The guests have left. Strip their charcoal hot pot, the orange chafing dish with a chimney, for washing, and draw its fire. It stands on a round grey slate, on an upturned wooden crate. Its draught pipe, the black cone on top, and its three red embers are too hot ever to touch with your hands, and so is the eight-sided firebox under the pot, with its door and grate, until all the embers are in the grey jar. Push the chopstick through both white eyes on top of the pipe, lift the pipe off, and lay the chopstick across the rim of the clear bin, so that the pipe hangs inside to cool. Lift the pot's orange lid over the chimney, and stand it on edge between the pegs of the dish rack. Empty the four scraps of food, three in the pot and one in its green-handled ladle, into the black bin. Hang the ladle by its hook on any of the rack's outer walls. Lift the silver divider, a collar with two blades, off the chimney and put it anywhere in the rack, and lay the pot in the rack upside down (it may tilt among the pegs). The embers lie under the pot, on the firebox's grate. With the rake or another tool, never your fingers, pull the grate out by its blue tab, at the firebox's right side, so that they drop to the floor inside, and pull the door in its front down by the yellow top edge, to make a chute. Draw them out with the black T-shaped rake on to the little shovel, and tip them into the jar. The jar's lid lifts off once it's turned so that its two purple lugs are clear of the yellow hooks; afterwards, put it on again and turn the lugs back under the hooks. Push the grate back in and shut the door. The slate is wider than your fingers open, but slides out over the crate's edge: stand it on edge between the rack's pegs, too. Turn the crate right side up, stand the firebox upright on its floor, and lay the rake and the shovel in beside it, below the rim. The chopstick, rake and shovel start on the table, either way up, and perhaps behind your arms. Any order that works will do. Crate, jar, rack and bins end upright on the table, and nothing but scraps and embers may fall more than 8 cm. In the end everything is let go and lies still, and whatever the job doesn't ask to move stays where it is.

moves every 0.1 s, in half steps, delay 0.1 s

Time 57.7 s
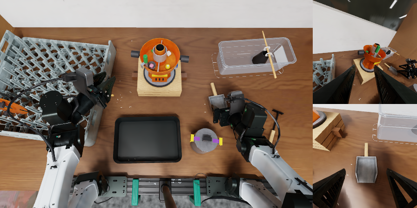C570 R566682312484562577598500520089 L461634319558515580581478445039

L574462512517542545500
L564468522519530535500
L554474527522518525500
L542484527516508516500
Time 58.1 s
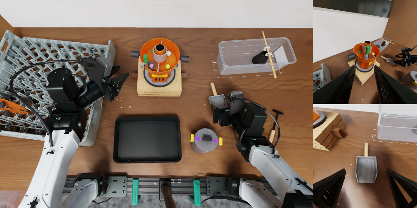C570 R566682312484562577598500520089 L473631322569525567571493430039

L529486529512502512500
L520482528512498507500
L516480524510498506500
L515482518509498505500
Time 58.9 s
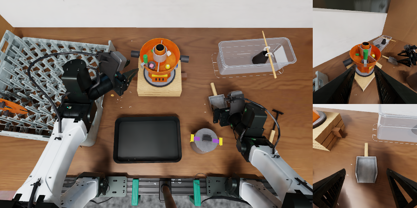C570 R566682312484562577598500520089 L479633327570527566569499427039

hold
hold
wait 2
L518504513500500500496
L531508526
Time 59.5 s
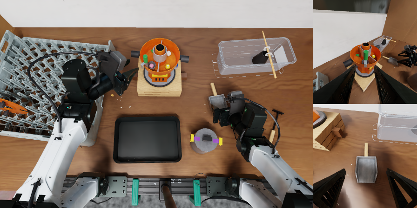C570 R566682312484562577598500520089 L479632328570527566569500427038

L538512534499502502500
L523500528
L519486527
L520478526507498500500
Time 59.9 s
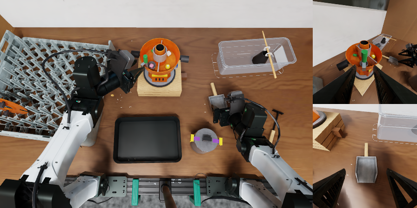C570 R566682312484562577598500520089 L484637331571529564567498426036

L521482527505498499500
L517486522
L512484519
L511482516
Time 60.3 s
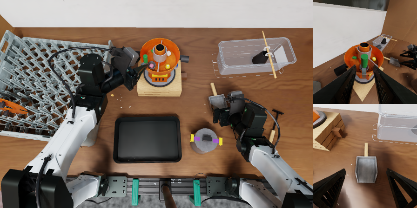C570 R566682312484562577598500520089 L486638334572528564567498426036

L512480519505496499500
L515482521
L515484521
L511484516
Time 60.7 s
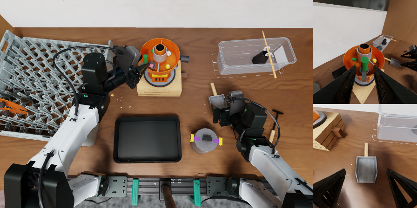C570 R566682312484562577598500520089 L488638335571528564567499426036

L506482513
L505478510
L504478509
L504478509
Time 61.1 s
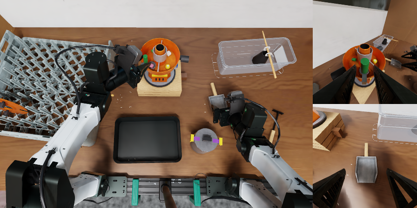C570 R566682312484562577598500520089 L489638336571528564567498426036

L504480509
L503484507
L502492504
L501496503
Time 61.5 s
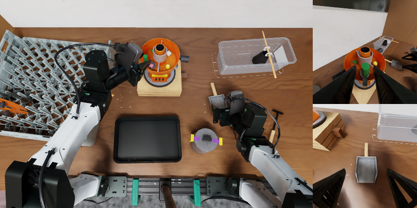C570 R566682312484562577598500520089 L489636337571527565568500426036

hold
hold
hold
hold
L500500500500500500464
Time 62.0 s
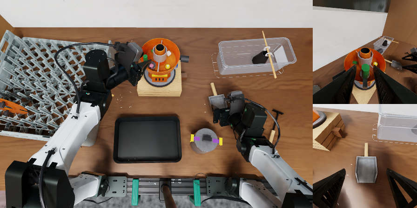C570 R566682312484562577598500520089 L489636337571526565568500427036

L500502500500500500464
L500500500500500500487
L500502500500500500486
L500500500500500500486
L500466496
L499430490502500501490
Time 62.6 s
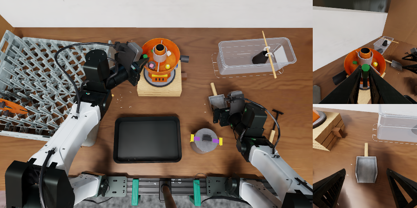C570 R566682312484562577598500520089 L489636337571527565568499427014

L491392480504502500490
L483358471511506497490
L477400453511508497490
L474462438507512497490
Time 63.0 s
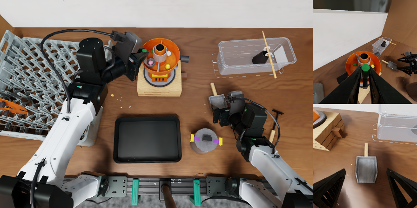C570 R566682312484562577598500520089 L489624335571530564568496427014

L470526429497514501490
L479548438492512502490
L482554433491514499490
L480548425492514498490
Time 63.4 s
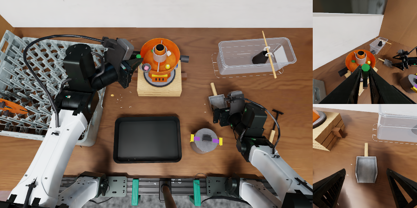C570 R566682312484562577598500520089 L485625328573530561565495424014

L477550414492514498490
L483538427495514497490
L488540427496514495490
L488548423494514494490
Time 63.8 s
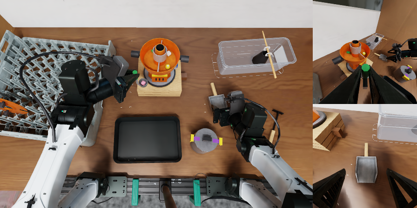C570 R566682312484562577598500520089 L482631318576532556562491422014

L487556413492514493490
L489544428494514494490
L492544428495514492490
L494550424496514491490
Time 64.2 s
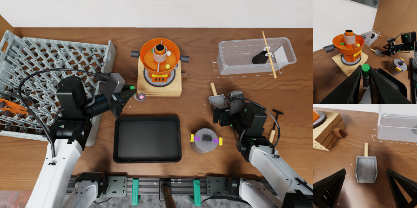C570 R566682312484562577598500520089 L480639308579533552559486420014

L494558413493516489490
L499542432496514491490
L501542433497514489490
L502548427496514488490
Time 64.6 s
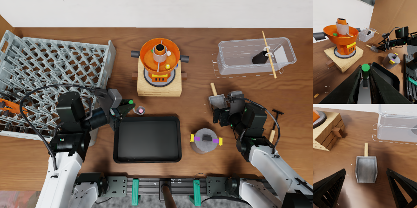C570 R566682312484562577598500520089 L478646298582531548555481419014

L501556421495512485490
L502542434496512488490
L503544453497510489490
L503546467498510492490
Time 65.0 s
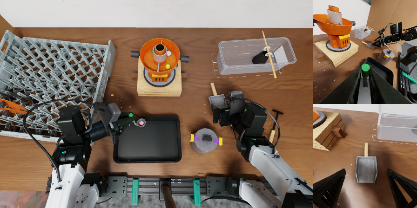C570 R566682312484562577598500520089 L478653289585529544551476418014

L503550472498508492490
L502544473497506493490
L503538476497506493490
L502534478497504493490
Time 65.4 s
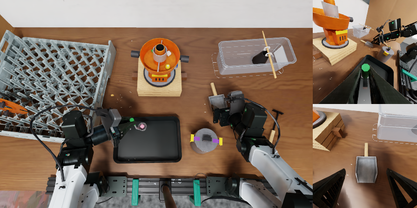C570 R566682312484562577598500520089 L478658287586527543549476416014

L501530479499504495490
L501528479496504495490
L501514487
L501502494499502497490
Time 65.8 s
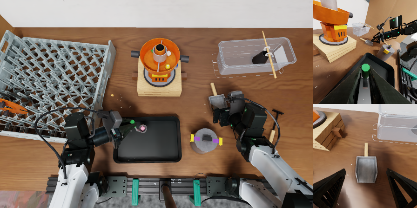C570 R566682312484562577598500520089 L478662287586528542549474417014

L502500492
L502498492
L500498493
L500500493
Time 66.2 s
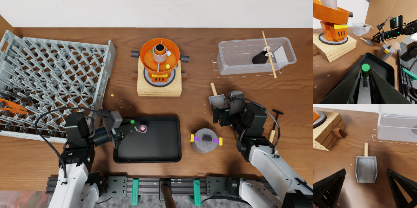C570 R566682312484562577598500520089 L478662287586528542549474417014

L500498493
L500500493
L502500492
L502502492
L502502492
